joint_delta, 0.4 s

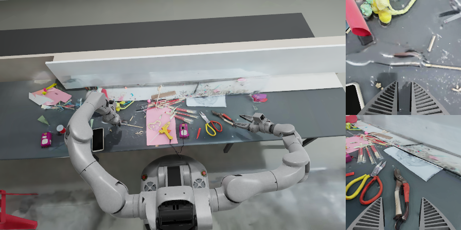R joints 38 -85 -155 -67 76 23 50, 527 -465 86, 58 55 -60, 69 -72 1, 69. L joints -43 40 145 -66 -124 59 -1, 566 361 69, 9 -2 -100, -18 -98 0, 22. Camera -81 0 1358, 47 -2 -88, -7 -100 -2

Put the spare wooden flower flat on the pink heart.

R500500500500500500500501 L520515510578417522551501
